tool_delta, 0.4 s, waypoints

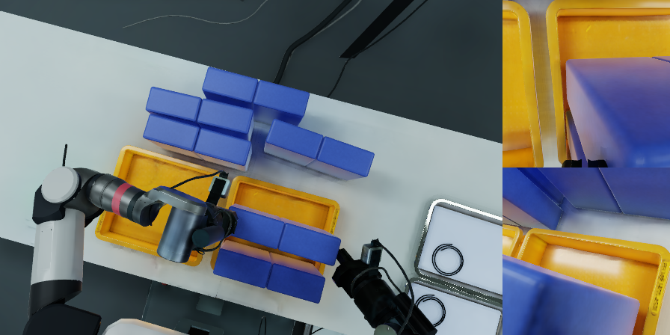R 224 1009 -140, -38 69 62, 89 44 6, 0. L -84 996 -47, 22 97 3, 94 -20 -29, 0. Camera 1269, -1 100 8, 100 1 0

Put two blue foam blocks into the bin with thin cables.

R442510527503500500500 L461501551496500501500
